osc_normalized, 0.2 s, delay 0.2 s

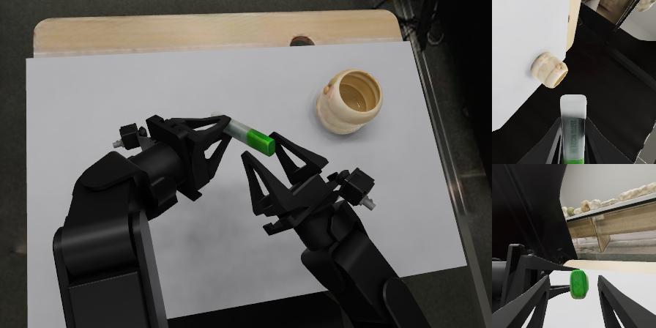R 598 3 217, 87 49 6, 48 -82 -31, 49. L 643 47 181, 50 -80 -32, 63 9 77, 22. Base. Camera 504 96 609, 20 -17 -97, -15 -98 14

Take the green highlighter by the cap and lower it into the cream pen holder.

[0.038, 0.000, -0.001, -0.009, -0.001, -0.001, 0.01, 0.000, 0.000, 0.000, 0.000, 0.000, 0.000, 1.00, 0.000, 0.000, 0.000]
